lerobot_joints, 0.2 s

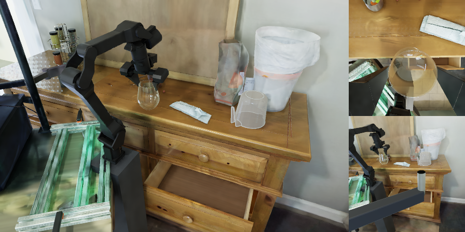R joints -11 68 75 -82 -3 -12, 218 -34 152, 26 1 -97, 2 -100 0, 74. Camera -513 -507 591, 75 36 -56, 43 -90 0
{"j1.pos": -11.4, "j2.pos": 68.5, "j3.pos": 75.0, "j4.pos": -81.8, "j5.pos": -3.2, "j6.pos": -12.3, "grip.pos": 87}

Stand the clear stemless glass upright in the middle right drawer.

{"j1.pos": -34.2, "j2.pos": 68.4, "j3.pos": 74.7, "j4.pos": -83.7, "j5.pos": -8.6, "j6.pos": -35.3, "grip.pos": 79}
